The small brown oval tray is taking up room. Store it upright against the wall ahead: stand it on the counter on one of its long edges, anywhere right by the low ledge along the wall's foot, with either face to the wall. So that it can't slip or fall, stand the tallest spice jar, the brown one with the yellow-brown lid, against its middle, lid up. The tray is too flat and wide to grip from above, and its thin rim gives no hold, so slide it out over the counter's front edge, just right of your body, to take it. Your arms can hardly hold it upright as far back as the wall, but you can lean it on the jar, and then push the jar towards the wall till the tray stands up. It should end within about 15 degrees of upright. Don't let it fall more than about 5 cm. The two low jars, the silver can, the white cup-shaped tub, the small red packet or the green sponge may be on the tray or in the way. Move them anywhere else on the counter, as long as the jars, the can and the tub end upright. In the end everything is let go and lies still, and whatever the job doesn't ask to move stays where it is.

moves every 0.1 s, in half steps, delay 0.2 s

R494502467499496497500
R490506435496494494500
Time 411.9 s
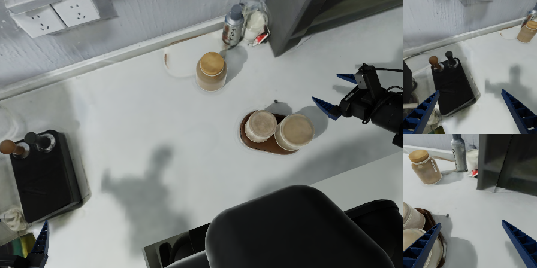C578 R590698321446561558574503567101e622670217 L404665232504557582600500496101e440656136

R485510399495490491500
R481510378493488491500e498460398
R483512378491490490500e497448395
R487512384492490488500
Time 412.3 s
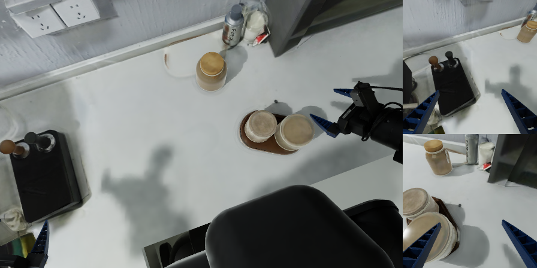C578 R586699306445564553570501571101e621668206 L404665232504557582600500496101e440656136

R489508409495492491500
R492508430496494494500
R495504464e497472466
R500500489e505478487
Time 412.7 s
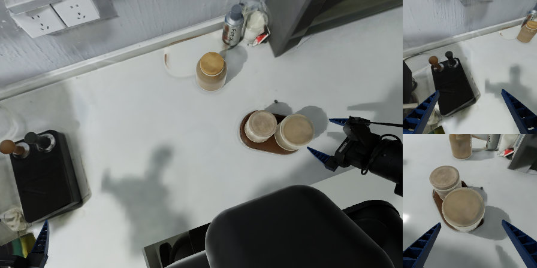C578 R583701285446570546565500576101e618661189 L404665232504557582600500496101e440656136

R500502496
hold
hold
hold
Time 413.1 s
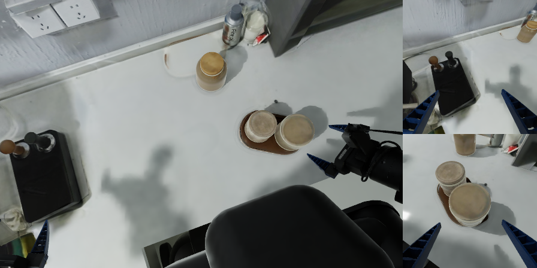C578 R583701282446571545564500577101e618658186 L404665232504557582600500496101e440656136

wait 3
R487518512
R476536522
R465540527
R465542529
R465540527
R469538524
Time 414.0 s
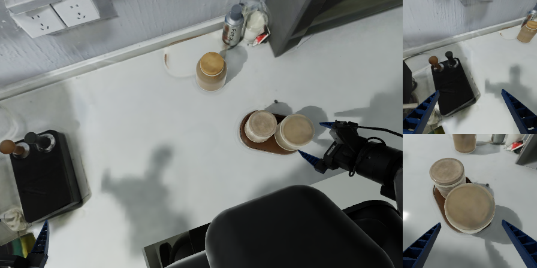C578 R578709287447571545564499577101e617662189 L404665232504557582600500496101e440656136

R481522514499500502460
R491506505499500502460
R499500502500502500460
R500500500500502500460
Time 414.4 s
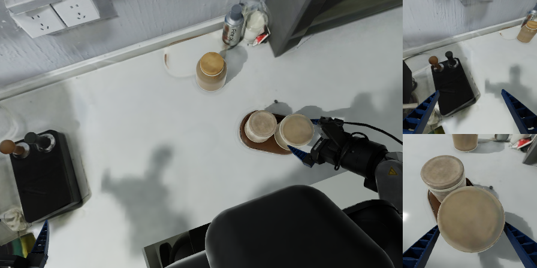C578 R573714290446571545564500577097e615667193 L404665232504557582600500496101e440656136

R500502500500500500460
hold
hold
hold
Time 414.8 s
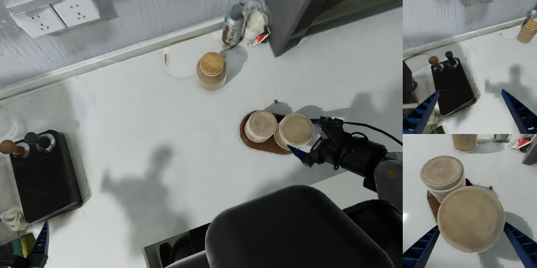C578 R573714290446571546564500577097e615667193 L404665232504557582600500496101e440656136

hold
R507480505
R513458510
R544464542
R571486564
R590498576
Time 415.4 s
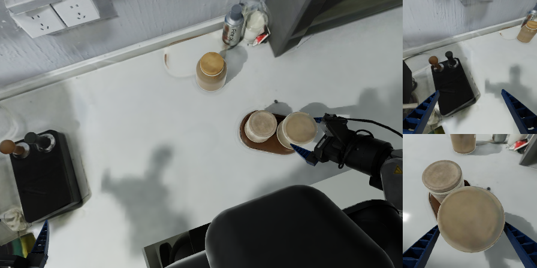C578 R576711292446571545564501577097e618666196 L404665232504557582600500496101e440656136

R589498577
R586496576
R580494574e536476571
R564498561e528476559
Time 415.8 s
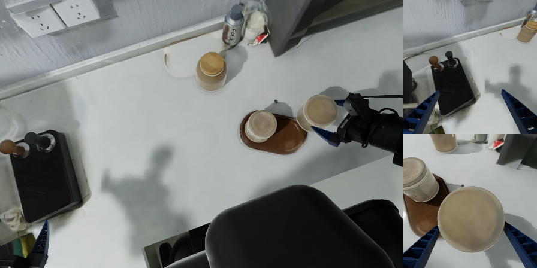C578 R593711306446571545564500577097e626664209 L404665232504557582600500496101e440656136

R550506546
R522520524
R505530513
R498520504501500503514
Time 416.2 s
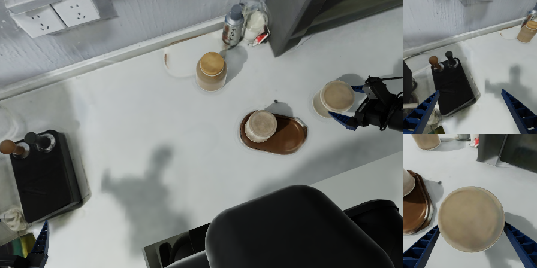C578 R605713316446571545564500577097e630661220 L404665232504557582600500496101e440656136

R498502504501502503505e504496502
Re504492500
hold
hold
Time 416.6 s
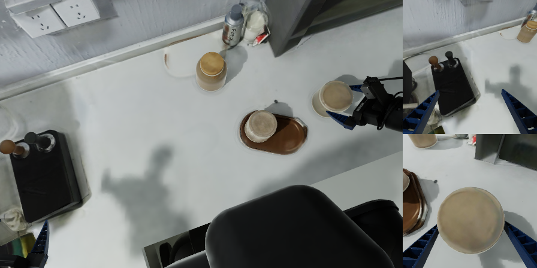C578 R605716317446570546565500576100e630662221 L404665232504557582600500496101e440656136

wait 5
R513478490
R526458478
R508446464501494498500
R482444454499488497500
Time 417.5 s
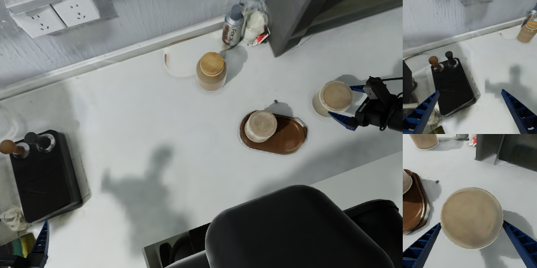C578 R607713316446570546565500576100e631660220 L404665232504557582600500496101e440656136

R438464455499480497500e515468474
R406486460500476500500e509478482
R388496457498474499500
R388494461500476500500
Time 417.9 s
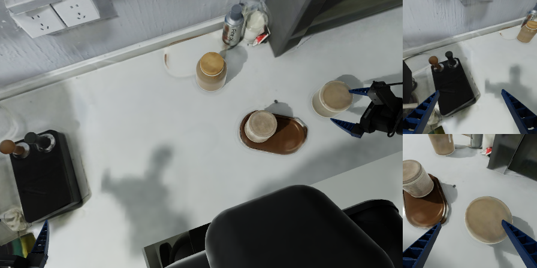C578 R599703308442571540556500583100e633655215 L404665232504557582600500496101e440656136

R388492463500474500500
R388494463500476500500
R401494468502478501500
R413496471502480501500
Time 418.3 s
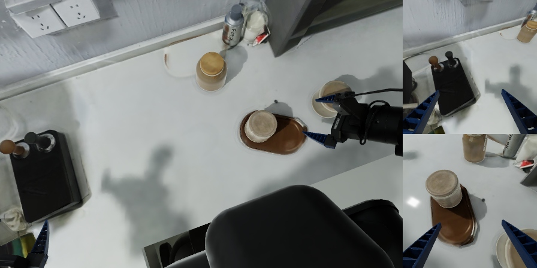C578 R576702299436571529541501591100e633655215 L404665232504557582600500496101e440656136

R435498480500484500500
R450498484500486500500
R475500492501494498500
R492500499
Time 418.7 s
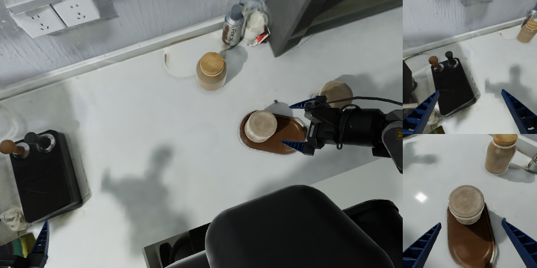C578 R560702294432571520530501596100e633656220 L404665232504557582600500496101e440656136

hold
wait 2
R483516506
R468534511
R459540509
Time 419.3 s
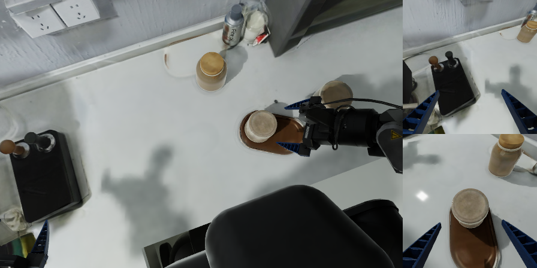C578 R557702294433571520528500596100e633657222 L404665232504557582600500496101e440656136

R458540509
R458538509
R459536509
R476520505499500502460
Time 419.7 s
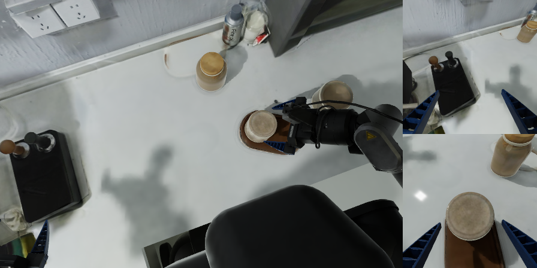C578 R550710296433572520528500596100e630661226 L404665232504557582600500496101e440656136

R491504501499500502460
R499500502499500502460
R499500502499500502460
R499500502500500500460
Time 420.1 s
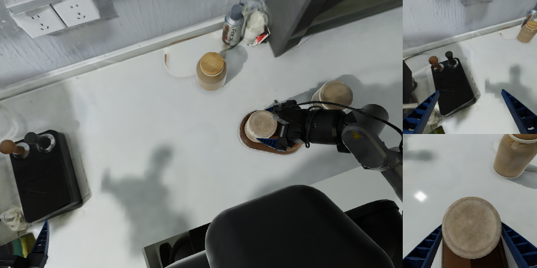C578 R546714297433571519528500596085e628664228 L404665232504557582600500496101e440656136

R500500500500500500460
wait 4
R500480511500506500490
R502458522500512500490
R502466564504528502490
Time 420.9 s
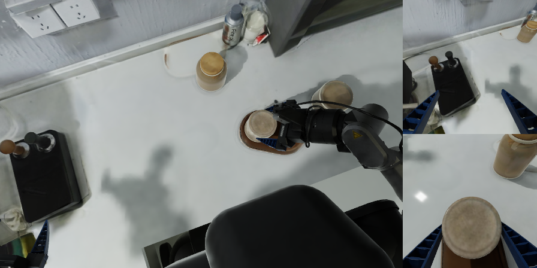C578 R546714297433571519529501596085e628665229 L404665232504557582600500496101e440656136

R505488595504542500490
R503496605504546502490
R499494603504546502490
R501494604502546501490
